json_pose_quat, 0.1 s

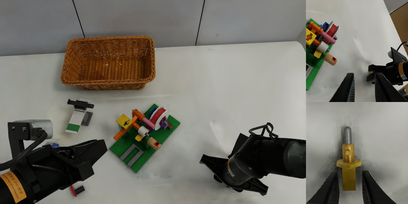R 141 -191 20, 3 0 -100, -56 -83 -2, 21. L 162 105 272, 57 -68 -46, -30 -69 65, 19. Camera -1 15 684, 52 -4 -85, -9 -100 0
{"right": {"position": [0.141, -0.191, 0.020], "rotation": [0.004, -0.957, 0.291, -0.015], "gripper": 0.021}, "left": {"position": [0.162, 0.105, 0.272], "rotation": [0.390, 0.855, -0.022, 0.341], "gripper": 0.019}}

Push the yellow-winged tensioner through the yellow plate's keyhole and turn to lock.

{"right": {"position": [0.141, -0.192, 0.018], "rotation": [0.002, -0.955, 0.295, -0.014], "gripper": 0.022}, "left": {"position": [0.162, 0.105, 0.273], "gripper": 0.018}}
